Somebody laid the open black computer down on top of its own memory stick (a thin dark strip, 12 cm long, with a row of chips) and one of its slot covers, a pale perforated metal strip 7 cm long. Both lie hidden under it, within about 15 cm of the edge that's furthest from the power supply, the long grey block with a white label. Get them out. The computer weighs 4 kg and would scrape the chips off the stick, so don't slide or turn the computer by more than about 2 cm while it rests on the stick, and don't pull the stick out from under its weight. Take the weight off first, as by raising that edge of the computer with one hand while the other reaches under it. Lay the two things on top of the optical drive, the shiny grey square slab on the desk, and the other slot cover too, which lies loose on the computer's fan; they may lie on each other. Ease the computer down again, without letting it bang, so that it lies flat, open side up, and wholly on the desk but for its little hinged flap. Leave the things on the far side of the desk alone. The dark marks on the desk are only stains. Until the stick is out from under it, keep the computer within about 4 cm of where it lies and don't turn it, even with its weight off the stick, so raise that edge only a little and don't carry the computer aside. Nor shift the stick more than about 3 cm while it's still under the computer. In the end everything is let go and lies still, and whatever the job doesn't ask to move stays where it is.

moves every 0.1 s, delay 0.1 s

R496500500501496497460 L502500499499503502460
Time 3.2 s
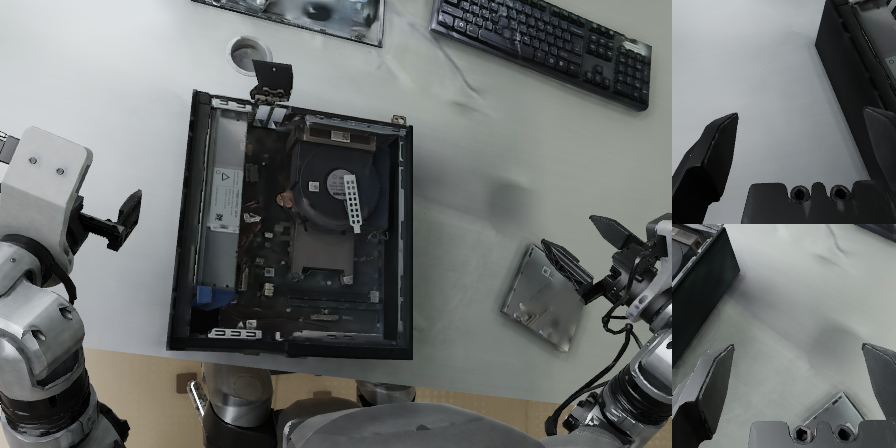C569 R618632283465558574591503541084e625631221 L481639289527561575595495470084e481633224

R493501501501492495460 L504500498499505503460
R487502502502486491470 L507499497498509506473
R483502502502482489489 L509499497497511507492
R481502502502480487500e509489496 L509498497497513509500
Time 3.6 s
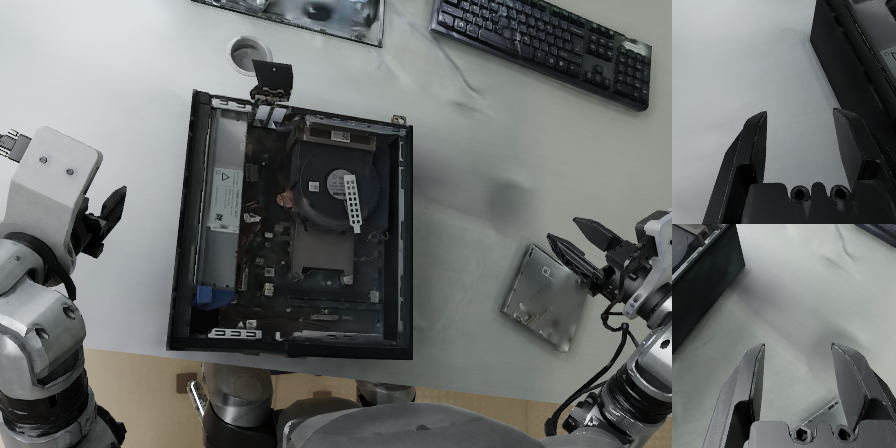C569 R616633283462559571587496550042e625630221 L482640288529563572593499464044e480632223

R481502502502479487500e510486495 L510498497497513508500
R480502502503478488500 L510498497497513508500e491484496
R480501503503479489500 L510498497497513508500e490483496
R481501503503480488500 L510498497498513508500
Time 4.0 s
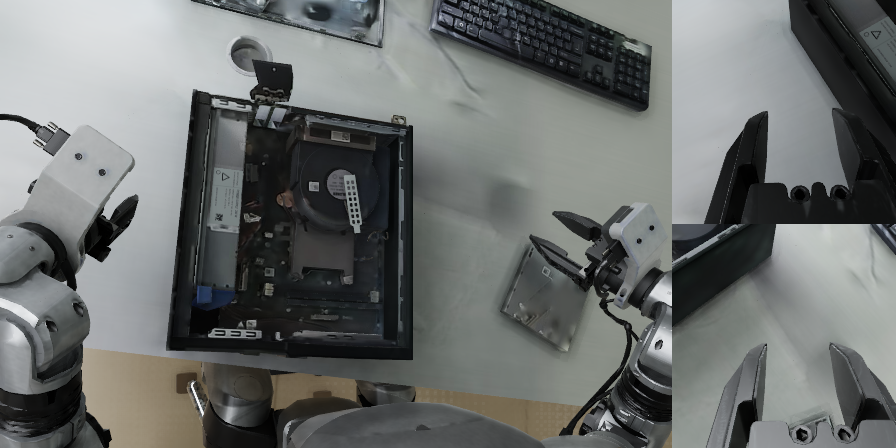C569 R609634284455565562570482569041e628626221 L485639287533570564586506449043e478628223

R481501502503480487500 L510499497498512507500
R482502502503480487500e508483504 L509497497498512508500
R483501502503480487500e509480505 L509497497497513508500
R481501502503479488500 L509497496497513508500
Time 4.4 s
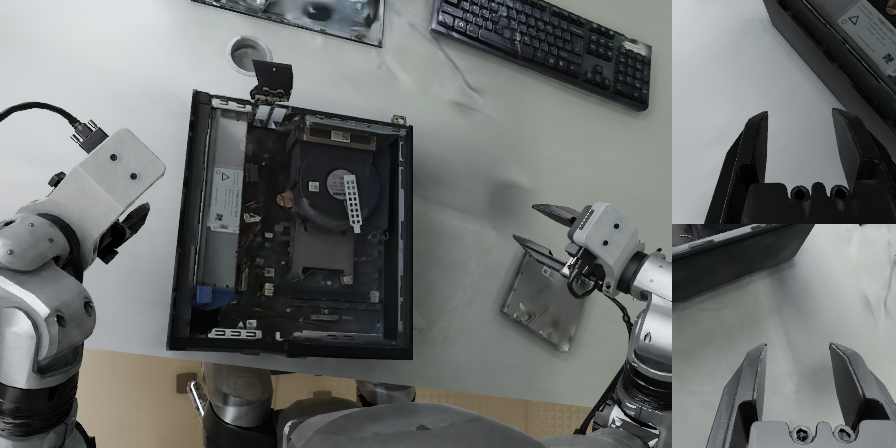C569 R603635285452571552547470583041e630623223 L489639286535575556577512437043e475623223

R480501503503479489500 L509498496497512508500e494482500
R482501503503480488500 L508498496498512508500e494480500
R484502502502481488500 L509498497498513508500
R485503502503481487500e502482513 L510499497498513507500
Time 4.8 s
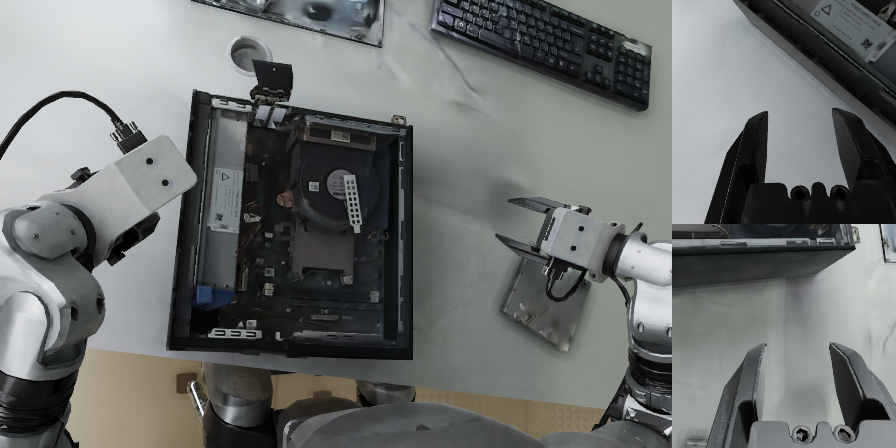C569 R596635285450576542520463591041e631617227 L492639284535581547564516425043e474617223

R485503502503481487500e501481514 L509498497497512508500
R484503502503480488500 L507498496497512508500
R482502502502480489500 L507498497497512509500e499483505
R485503503502481487500 L505499497497511509500e499483504
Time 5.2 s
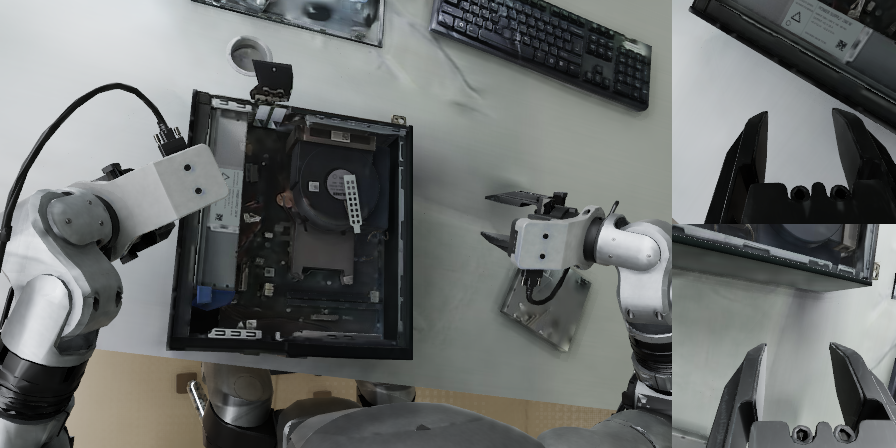C569 R590636286453582533491459591041e631612233 L496638283535585539550518415043e474613226

R486503503502482487500 L507499496497511508500
R486504503502481487500e493487519 L508501496497512507500
R486504503502481487500e492485519 L507499496497512508500
R486504502502481487500 L506498498498511509500
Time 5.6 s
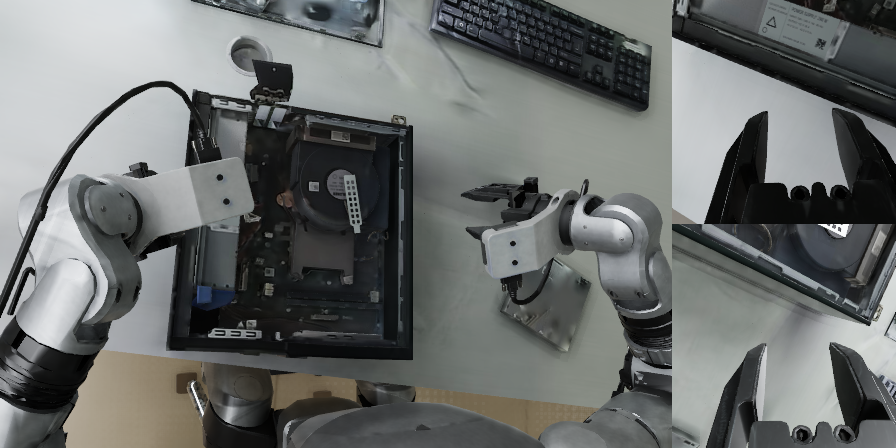C569 R584637287460588525463460584041e628609240 L500638281533590530535518408043e474609228

R485504502502481488500 L506498498498511509500e502487508
R485503503503481487500 L506499497497512508500e502486507
R486501504503482487500e486489520 L507500496496512508500
R486501505503482487500e485486519 L508502496496512507500
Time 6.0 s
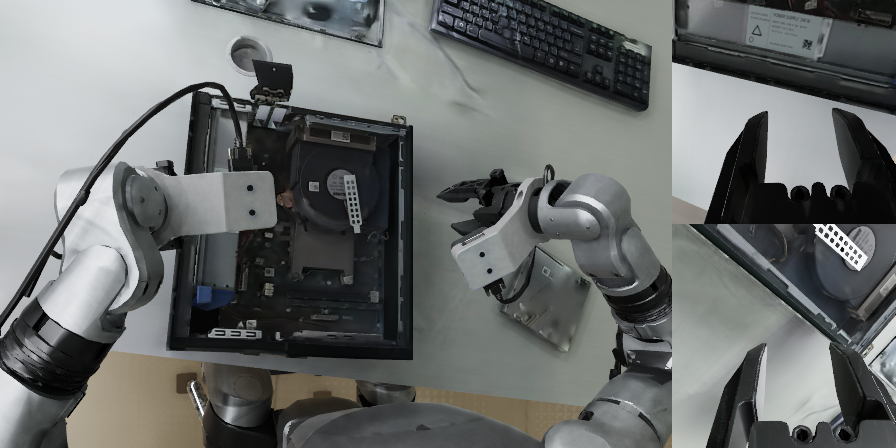C569 R577638287469593518438465570041e624607248 L502637280526594523518519403043e475605231

R486502504502481487500 L508499497497511508500
R485503504502481488500 L507497498498511508500
R486501505503481488500 L507497499498512508500e505488509
R486499506504481488500e480486516 L506497499498512508500e505486509
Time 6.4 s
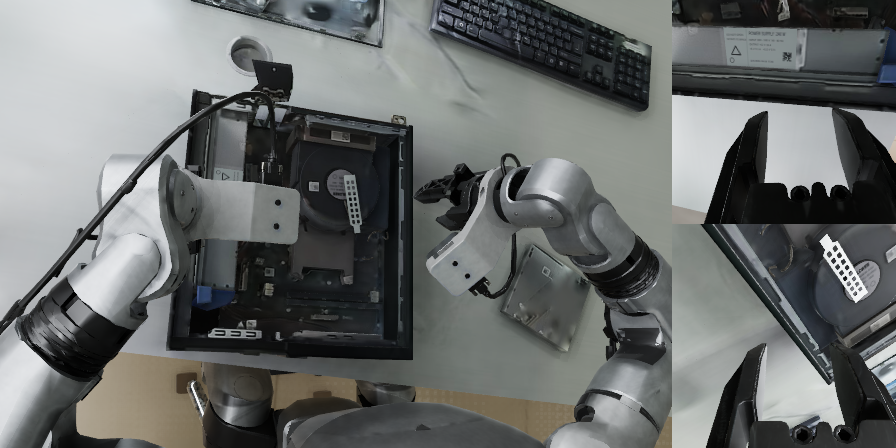C569 R572640287479597513418475552041e617604255 L506637279521597515502515401043e476604235

R485499506504481488500e479483515 L507499497497512508500
R484500505504481487500 L508501497496511508500
R483502503502481488500 L508499497497512508500
R484499506504481488500 L508498498497511508500
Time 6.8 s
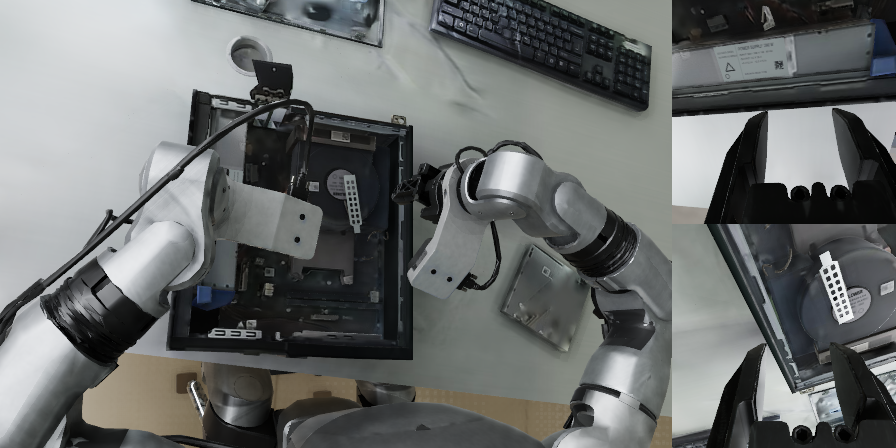C569 R566641288491599513405488529041e610600260 L508637278512599509485511402043e478599238

R485498507504482489500e475485510 L508499497497512507500
R484502507504483492500e478485508 L508499497497511507500
R486506506502485496500 L506499498497509506500
R486508504500488499500 L505498499498507504500
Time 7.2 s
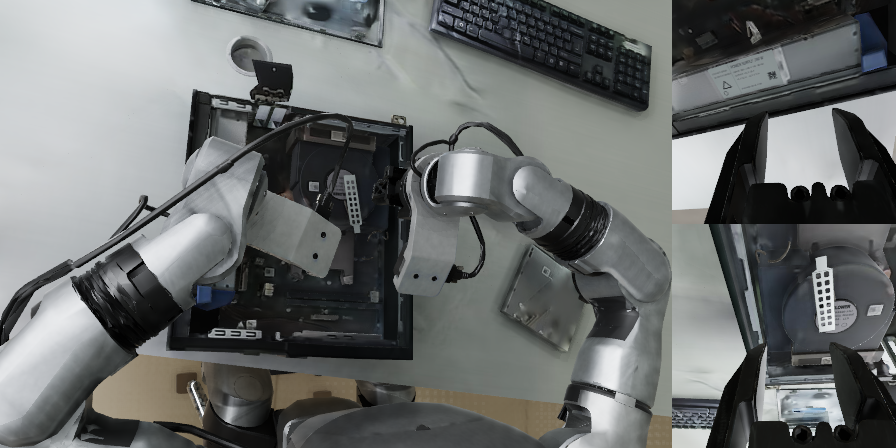C569 R561643290501599516400500507041e602597264 L511637276504600505470506405043e481595241

R489502506502491500500 L504498500499504503500
R490500506502493500500e490489502 L503498501500503502500
R491499506502494501500e491487501 L503497502500503502500
R492500504502495501500 L503496502500503501500e505488501
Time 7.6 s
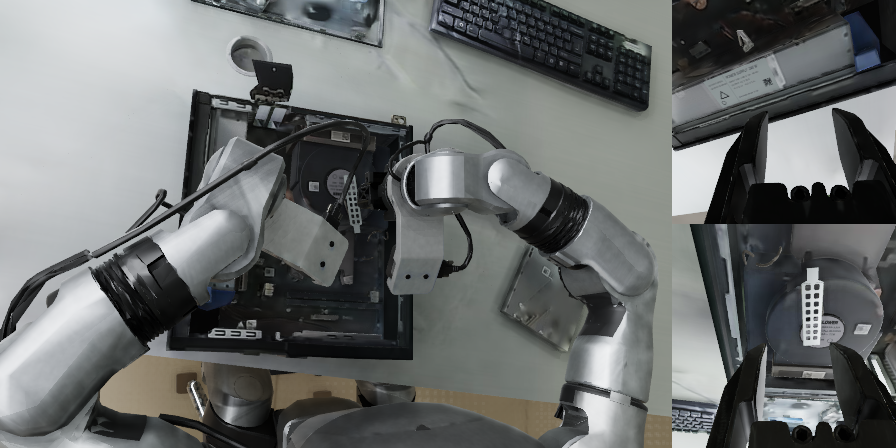C569 R558646291501599516400502495041e598597265 L512637275500600502464501407043e482593242

R491502502500495502500 L504496502501503501500e505486501
R490500503501495502500 L503498502
R491499505502495501500 L502500501499502501500
R493498505502497501500e493493500 L503498503
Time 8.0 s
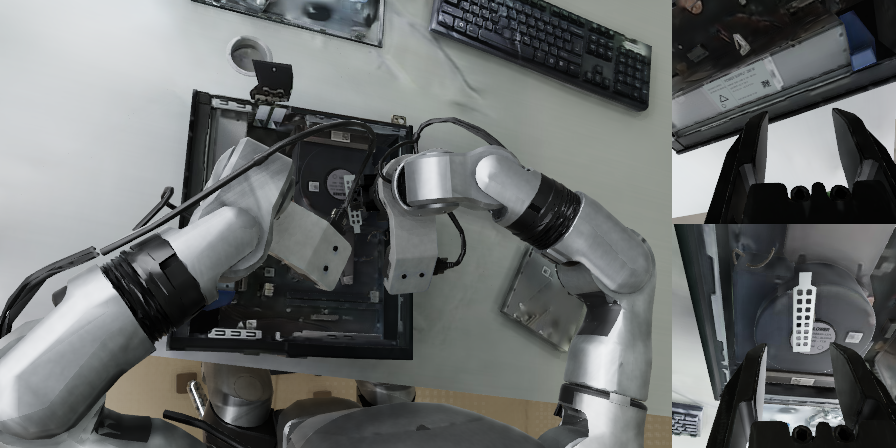C569 R556648290500599515401501489041e596596265 L513637275498600500461499408043e483590242

R495496504e495492500 L502496504
R496495503 L501495504e503491499
R496495502 L502495504e503491499
R495493502 L501498502
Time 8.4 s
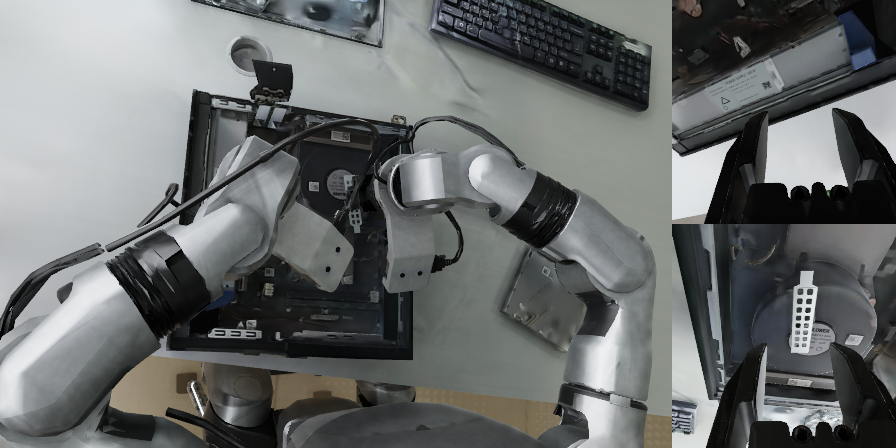C569 R556649291500599516401502487041e595595265 L513637275497600501459499409043e484589243

R495493502
R496495502 L501498502
R497496501 L501498502
R498497501
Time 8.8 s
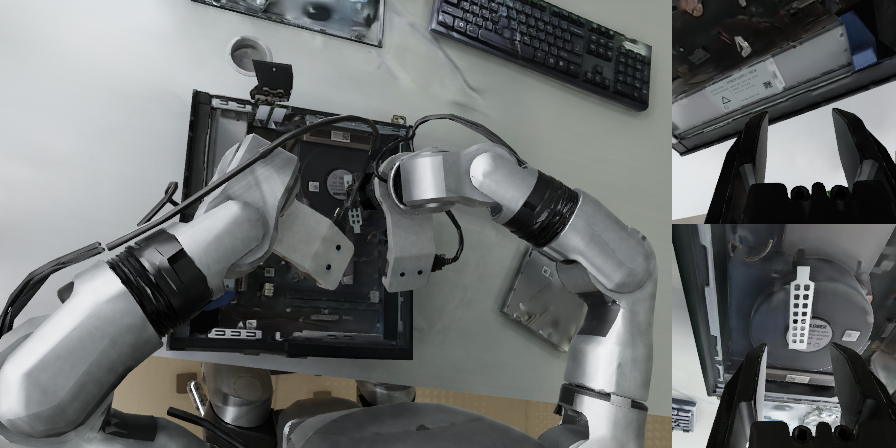C569 R555648291499599516401502487041e594594265 L513637275497600500460499409043e484588243

R498498500
hold
hold
hold
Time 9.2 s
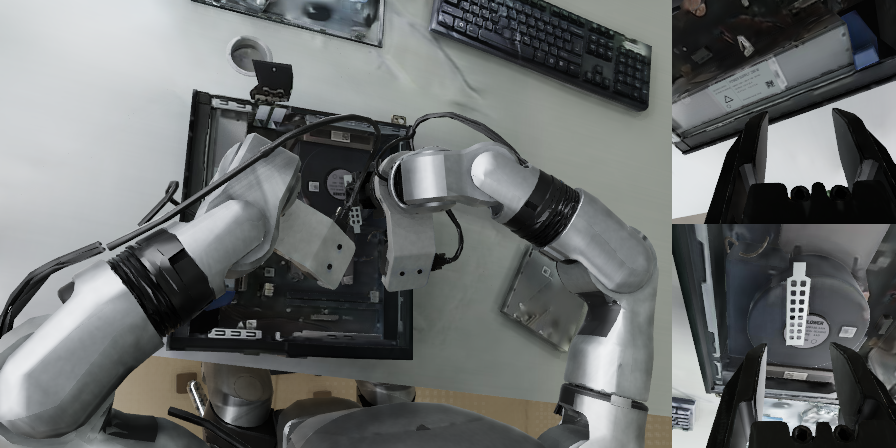C569 R555647292499599517401501487041e594594265 L513636275497600501459500409043e484588243

hold
R500503500
R500505500
R501508500
R502510501
R503510500
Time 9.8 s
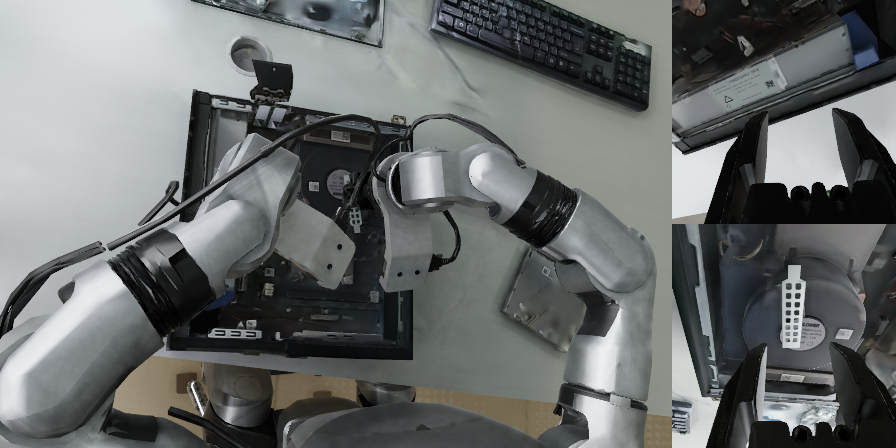C569 R554648291497599516401500487041e594594265 L513636275497600501459500409043e485588243

R503510500
R504510500
R503511500
R503511500
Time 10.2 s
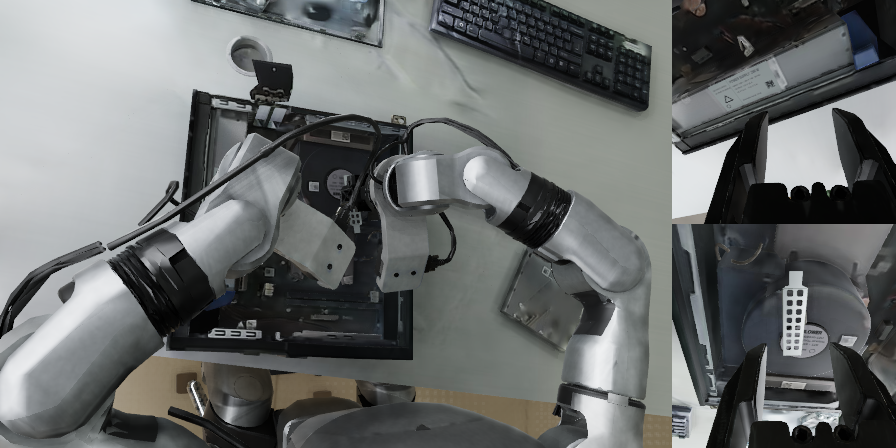C569 R554651291497599516401499487041e594596265 L513636275497600501459500409043e485588243

R503511500
R503510500
R503509500
R503508500
